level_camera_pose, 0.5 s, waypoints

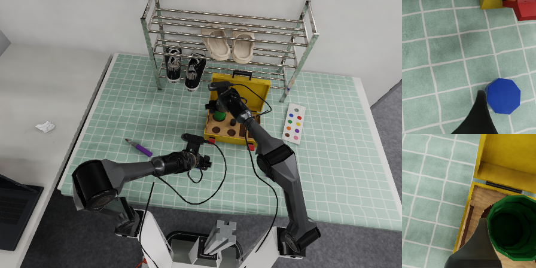R 104 797 596, -3 88 46, 99 -3 12, 56. L 9 832 366, 25 87 43, 94 -11 -33, 61. Camera 910, 2 87 50, 100 -3 0
R526699399497588546599497512056 L502708341525587543594489467061

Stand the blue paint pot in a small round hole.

R526699399497588547599497511015 L502710339523582552591500459060
